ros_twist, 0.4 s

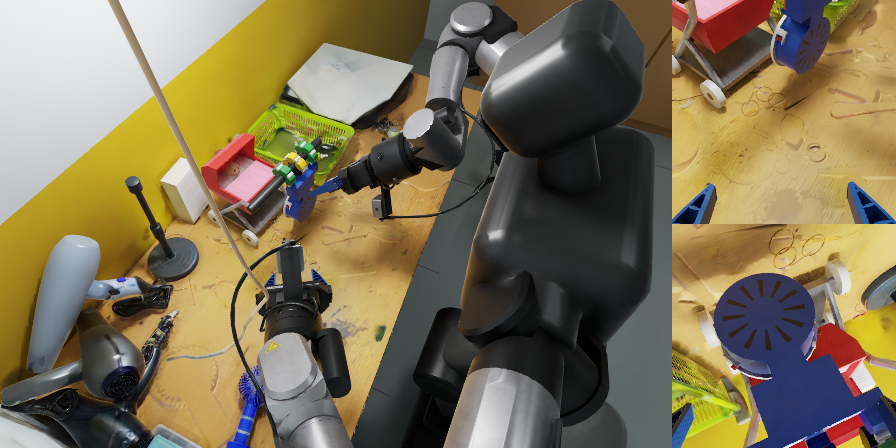R 417 -70 179, 74 17 -65, 12 92 38, 100. L 359 172 189, 49 -71 -50, -82 -57 0, 68. Camera 118 469 866, 27 -53 -81, -89 -45 0

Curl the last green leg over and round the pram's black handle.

finished: true
